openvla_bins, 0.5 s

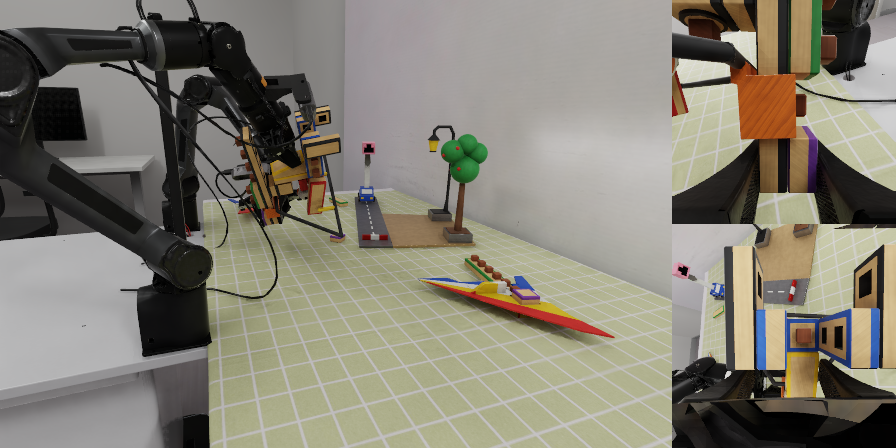R -84 -141 696, 37 47 80, 23 79 -57, 62. L -144 -12 824, 15 64 -75, -98 18 -4, 31. Camera 319, 1 -96 -28

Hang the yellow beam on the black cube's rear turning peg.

128 127 128 128 128 127 158 128 128 128 129 128 128 0
